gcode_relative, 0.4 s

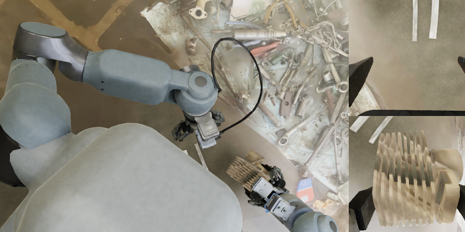R 242 -169 103, 19 53 -83, 97 1 23, 80. L 240 29 142, -11 -18 -98, -86 51 0, 100. Camera 78 -5 1373, 13 10 -99, 60 -80 0

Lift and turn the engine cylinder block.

T1 G91 G1 X3.8 Y-1.4 Z8.3 A-7.5 B-7.2 C12.9 S57.0
T2 G91 G1 X0.0 Y0.0 Z0.0 A0.0 B0.0 C0.0 S101.4
